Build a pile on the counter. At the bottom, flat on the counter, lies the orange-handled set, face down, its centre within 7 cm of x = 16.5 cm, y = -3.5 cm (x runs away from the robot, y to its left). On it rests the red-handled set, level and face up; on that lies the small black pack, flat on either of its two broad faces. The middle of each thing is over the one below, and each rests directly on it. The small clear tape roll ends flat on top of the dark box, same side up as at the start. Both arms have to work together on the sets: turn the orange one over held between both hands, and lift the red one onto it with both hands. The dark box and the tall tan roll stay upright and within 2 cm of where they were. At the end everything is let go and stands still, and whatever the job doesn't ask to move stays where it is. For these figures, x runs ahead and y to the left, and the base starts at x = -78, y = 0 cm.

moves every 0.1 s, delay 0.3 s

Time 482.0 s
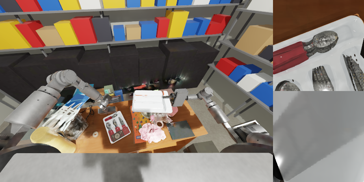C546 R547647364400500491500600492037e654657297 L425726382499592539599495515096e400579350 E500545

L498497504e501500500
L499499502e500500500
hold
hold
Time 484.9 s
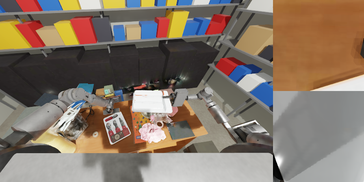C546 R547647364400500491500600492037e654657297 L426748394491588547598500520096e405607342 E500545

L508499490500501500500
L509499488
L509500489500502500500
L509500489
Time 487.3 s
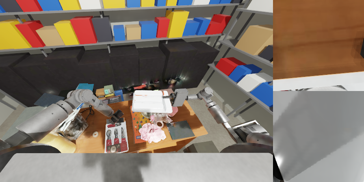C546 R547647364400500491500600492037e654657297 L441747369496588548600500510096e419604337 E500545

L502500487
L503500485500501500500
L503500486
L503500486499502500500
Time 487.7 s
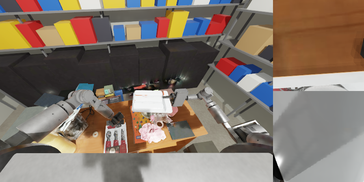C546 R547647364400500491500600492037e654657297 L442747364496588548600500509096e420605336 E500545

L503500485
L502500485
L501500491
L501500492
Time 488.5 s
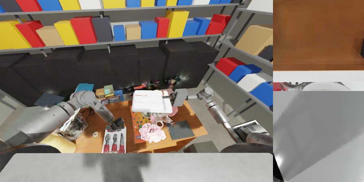C546 R547647364400500491500600492037e654657297 L444747353497588548600500506096e423606334 E500545

L500500485
L500500485500501500500
L500500491
L499500491
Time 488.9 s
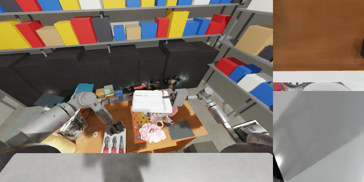C546 R547647364400500491500600492037e654657297 L444747347498588548600500506096e424607333 E500545

L498500488
L498500485
L498500485
L498500485
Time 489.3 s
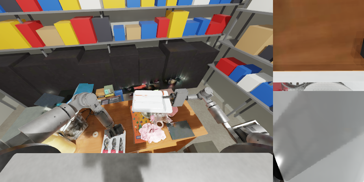C546 R547647364400500491500600492037e654657297 L443747343498587548600500505096e425608332 E500545

L498500486500501500500e496506499
L498500487e495506500
L498501490
L500478496
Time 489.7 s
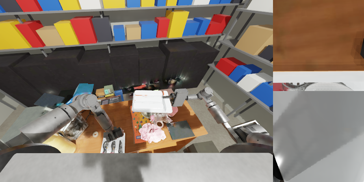C546 R547647364400500491500600492037e654657297 L443747337498587548600500505096e425609332 E500545

L500455499
L501469502
L501493501
hold
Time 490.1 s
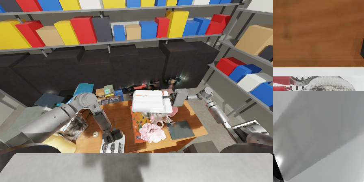C546 R547647364400500491500600492037e654657297 L442741333498588548600500504096e424607333 E500545

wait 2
L498500502500498500500e500500500
L491501508502492502500e500502499
L481501514505485503500e500506498
L472501515507479504500e499509497
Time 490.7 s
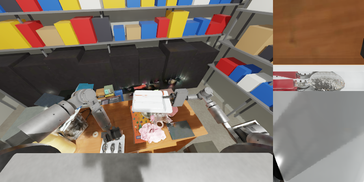C546 R547647364400500491500600492037e654657297 L442737334498588548600500505096e425602335 E500545

L464501515508474505500e499511496
L460500511509470506500e500513495
L457497504509467507500e500514494
L458496495509466507500e499514494
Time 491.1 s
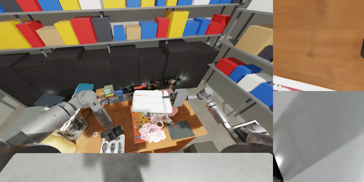C546 R547647364400500491500600492037e654657297 L430737341476582552593504536096e425605333 E500545

L461494488509467508500e499515493
L466494481508468508500e499515493
L473494476507470507500e499514493
L480494475506474506500e499512494
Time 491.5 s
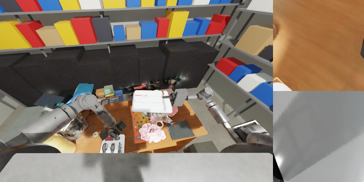C546 R547647364400500491500600492037e655657297 L411735339442570542563505578096e424611331 E500545

L486495477505478505500e500510494
L492496481503484504500e500508495
L497498490502492503500e500505497
L499500496501497501500e500502498
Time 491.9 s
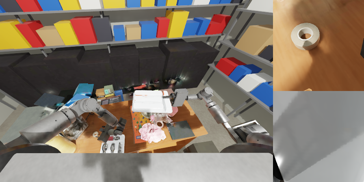C546 R547647364400500491500600492037e655657297 L402732329423560520526501597096e424616329 E500545

hold
hold
hold
hold
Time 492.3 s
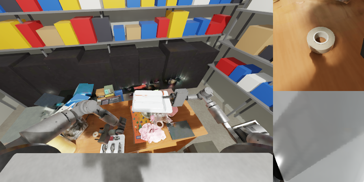C546 R547647364400500491500600492037e655657297 L401732326420558515518500598096e423619327 E500545

L485518503e495511497
L456550510e485532488
L450552511e484535486
L473524504e492518492
L494504501
hold
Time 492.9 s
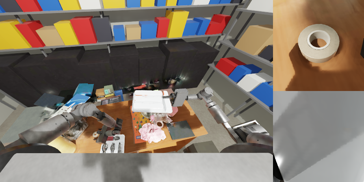C546 R547647364400500491500600492037e654657297 L388747329420559515518499598096e421625325 E500545

hold
hold
L500500500499500500460
L500500500499500500460
L500499500500500500473
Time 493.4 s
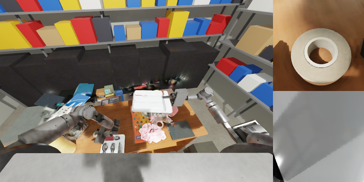C546 R547647364400500491500600492037e655657297 L386748329420558515518499598096e419629323 E500545

L500499500500500500485
L500500500500500500492
L500500500500500500492
L500499500500500500492
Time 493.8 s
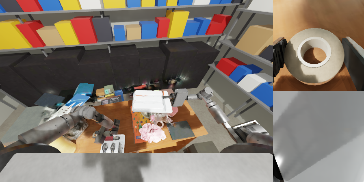C546 R547647364400500491500600492037e655657297 L386748329420558515518500598054e419628323 E500545

hold
L500500500
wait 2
L501487500
L501475500
L502471503
L502471503
L501483502
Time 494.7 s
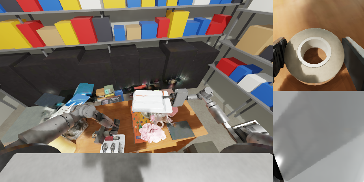C546 R547647364400500491500600492037e655657297 L386745329420558515518500598054e419626325 E500545

L501496502
hold
hold
hold
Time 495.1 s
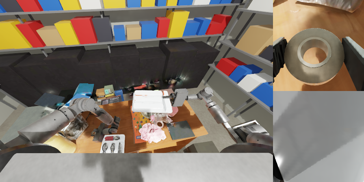C546 R547647364400500491500600492037e655657297 L387736330420558515518500598054e420617331 E500545

hold
L501495507e499495503
L504484527500503499490e496484511
L508469553500506499490e491469520
L511453572499507499490e487456526
L512439585499509499490e483444528
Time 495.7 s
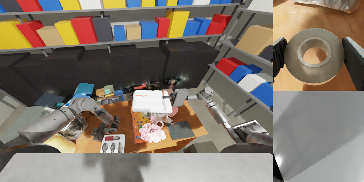C546 R547647364400500491500600492037e655657297 L387733335421559516520500598054e418612334 E500545

L511426591500510499490e479436527
L509416589501510499490e476432523
L507411582502510499490e475432517
L504413571502510500490e475437511
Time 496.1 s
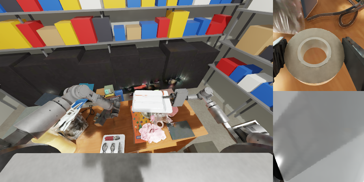C546 R547647364400500491500600492037e655657297 L392708370424560526534502594054e412592343 E500545

L502422557502509501490e478446505
L500440539502506501490e483460502
L500461523501503500490e489475500
L500486508e495490500
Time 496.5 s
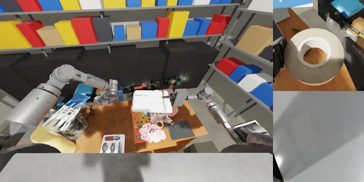C546 R547647364400500491500600492037e655657297 L394673400429559538548501588054e403568349 E500545

L500498501
hold
hold
hold
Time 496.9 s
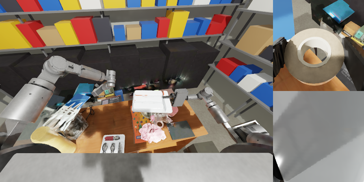C546 R547647364400500491500600492037e654657297 L394663406430558541551500586054e399560349 E500545

B502499505
B502499511
B502499516
B502499519
B502499521
B502499522
B502499523
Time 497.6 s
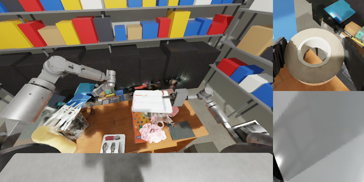C546 R546647364401500490500600492037e654657299 L392663405430558540550500587054e398560348 E500545

B502499523
B502499524
B502498524
B502498524
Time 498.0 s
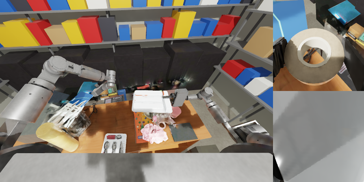C546 R546647364401500490500600492037e654657299 L392663405429558540550500587054e398560348 E500545

B502498523
B502498523
B502499523
B501498523
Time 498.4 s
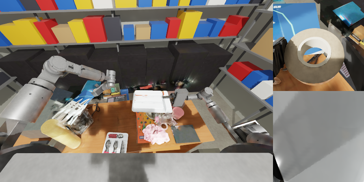C546 R543647368400500491500600492037e651657302 L390663410430558541550500586054e395560353 E500545

B501498524
B501498524
B501498524
B501498518
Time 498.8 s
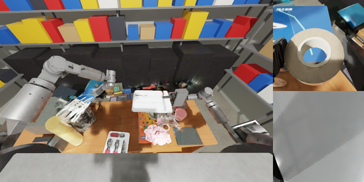C546 R543647368400500491500600492037e651657302 L390663410430558541550500586054e395560353 E500545

B501498512
B501498507
hold
hold
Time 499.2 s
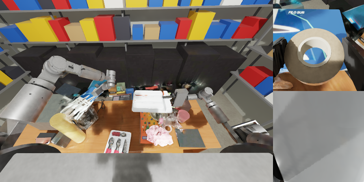C546 R544647368400500491500600492037e651657301 L390663410430558541551500586054e396560354 E500545

hold
hold
hold
R490505505499500499490e492501504
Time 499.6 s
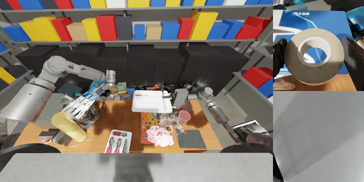C546 R545647368400500492500600492037e650657301 L391663411430558541551500586054e396560354 E500545

R463520515495502497490e471503513
R428538522492503494490e446504522
R397549520492501490490e423499530
R378552513494500485490e409490534
R374548503499499482490e405480531
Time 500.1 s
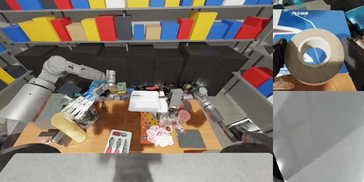C546 R529658374400505495506599486037e637657306 L392663411430558542551500586054e396560354 E500545

R385539495505498481490e409472525
R405527493509498481490e420468517
R430515495510498485490e438470510
R459504496508498492490e462480505
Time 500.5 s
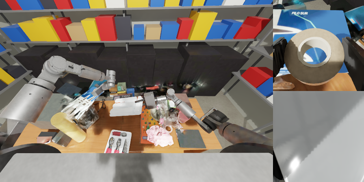C546 R479680378405531495531594484037e603651318 L391663411430558541551500586054e396560354 E500545

R485499498503499497490e486492501
R497499500
hold
hold
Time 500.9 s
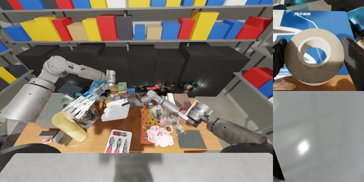C546 R460685377411545497545589494037e584643321 L391663411430558541551500586054e396560354 E500545

hold
R500505499
R500511500
R500514500
R500514500
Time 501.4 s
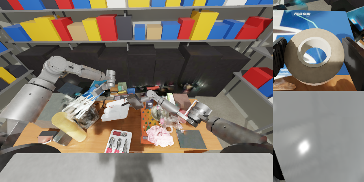C546 R460686377411545497545589494037e583642321 L391663411430558541551500586054e396560354 E500545

R500513500
R500513500
R499514499
R499510499
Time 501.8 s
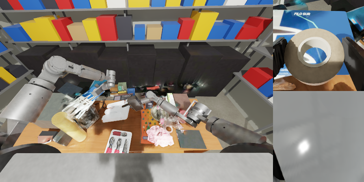C546 R460692377411545497545589494037e581642320 L391663411430558541551500586054e396560354 E500545

R500510500e500496505
R500512500e499495506
R501514501
R500514500
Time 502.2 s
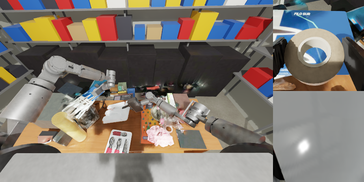C546 R459697376411545497545589493037e579641320 L391663411430558541551500586054e396560354 E500545

R500513500
R502514501
R502515502
R501513501e502518501
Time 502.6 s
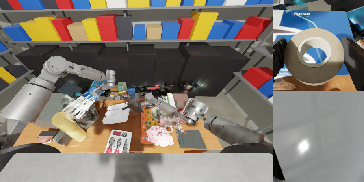C546 R459702376411545498545589493037e579640323 L391663411430558541551500586054e396560354 E500545

R500513501e499524496
R500511501
R501510501 L500496500
R501509500 L499494500
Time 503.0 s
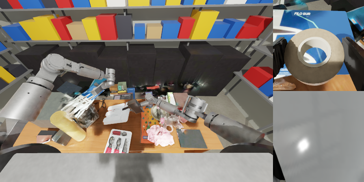C546 R464703376411545498545589494037e586638325 L397660411430558542552500586054e400557354 E500545

R500509500 L500495500
R500508501 L500495500
R500508501e499513497 L500497500
R501506501e499511496 L500496500
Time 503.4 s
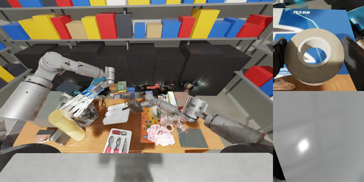C547 R466703375411545497545589494037e587638325 L397656409430558541551500586054e401555352 E500545

R500506500 L500498500
R500505500 L500497500
R500505500 L500496500
R500504500e501507499 L500497500
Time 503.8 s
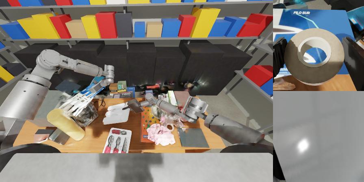C547 R464702373411545498545589493037e584638321 L396653408430558542552500586054e398552350 E500545

R500505500
R500504500
R501503501
R500503501e500508498
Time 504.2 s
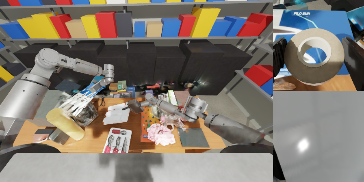C547 R464702373411545498545589493037e585638322 L395651408430558542552500586054e397551350 E500545

R500503501e499509497
R500504500
R501503500
R501503500
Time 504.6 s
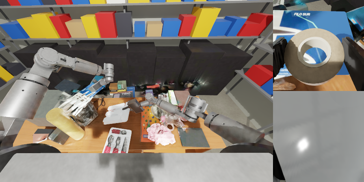C546 R464700379411545497545589494037e585635329 L396648414430558542551500586054e398548356 E500545

R500504501
R500504501e500505499
R501503501e501506499
R500503500
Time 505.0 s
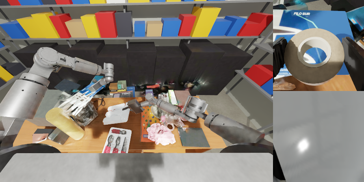C546 R465700380411545498545589493037e585635328 L396647414430558542551500586054e398547356 E500545

R500502500
hold
Re500506498
Re500506498
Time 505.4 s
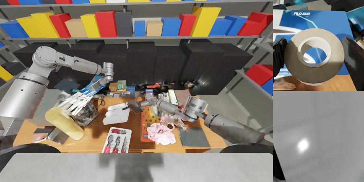C546 R465701374411545497545589494037e586636323 L396646409430558541551500586054e398547350 E500545

hold
hold
hold
hold
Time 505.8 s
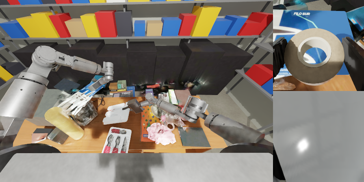C546 R465700374411545497545589494037e586636323 L396645409430558541551500586054e398546350 E500545

R500500500500500501540
R500501500500500501540
R501501500500500500540
R501501500500500500520
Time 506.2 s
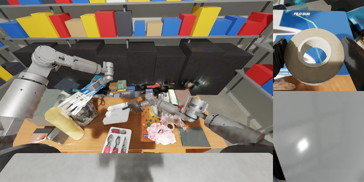C546 R464699374410545497545589494056e586636323 L396645409430558541551500586054e397546350 E500545

R500501500500500500505
hold
hold
hold
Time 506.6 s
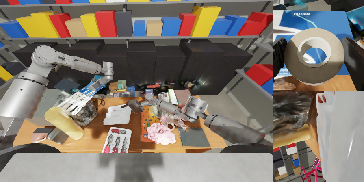C546 R465700374411545497545589494097e586636323 L396645409430558541551500586054e397546350 E500545

R502506500501499499500
R504512500502499498500
R504514499503499498500
R504515499503499497500
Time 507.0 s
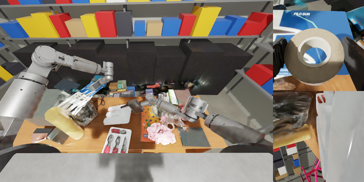C546 R465701374411545497546589494097e587636324 L396645409430558541551500586054e397546350 E500545

R505515499502499497500
R504514499502499498500e500510496
R504514499502499498500
R502509499
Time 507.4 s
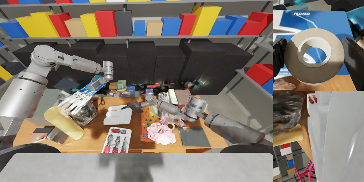C546 R467705374413549499549587498097e587637324 L396644409430558541551500586054e397546350 E500545

R502509500501500494500
R503514500501500489500 L500498500
R502511499501499490500
R505509499500499494500
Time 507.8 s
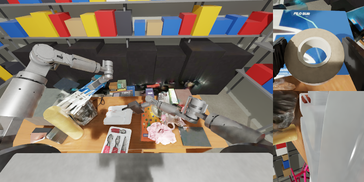C547 R469715375416554499554584500097e587644324 L397649409430558541551500586054e397551350 E500545

R508509499500500497500e496504492
R510510500500500497500e498507491
R510510499499501497500
R510510500500500497500
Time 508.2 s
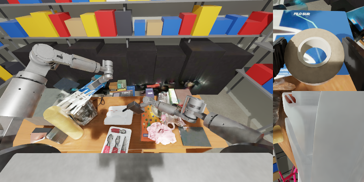C547 R471719374422563499563578502097e585643323 L397649409430558541551500586054e397551350 E500545

R509510500500500497500
R510506500e502507492
R513504500e507511491
R513503500
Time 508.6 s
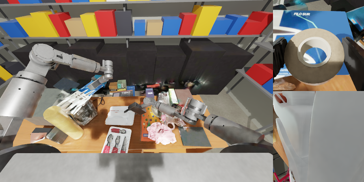C547 R475723374425566499566575501097e586645321 L397649409430558541551500586054e397551350 E500545

R514504500
R515505500
R515504501
R513504500
